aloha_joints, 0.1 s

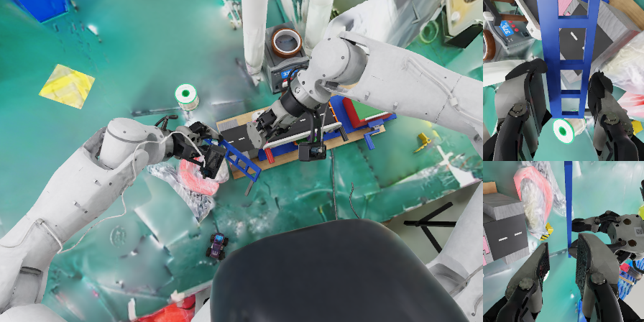R joints 33 -52 -39 -88 -106 -9 -61, 394 -64 303, -27 67 -69, -6 70 71, 24. L joints 10 -45 -5 -95 93 -45 15, 438 36 232, 8 -70 -71, -61 53 -59, 34. Camera 193 25 1044, 21 -5 -98, -25 -97 0
[0.166, -0.793, -0.094, -1.664, 1.616, -0.779, 0.255, 0.28, 0.573, -0.912, -0.673, -1.537, -1.850, -0.158, -1.073, 0.20]

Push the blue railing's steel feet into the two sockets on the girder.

[0.155, -0.816, -0.085, -1.648, 1.641, -0.777, 0.282, 0.00, 0.573, -0.912, -0.673, -1.537, -1.850, -0.158, -1.073, 0.20]
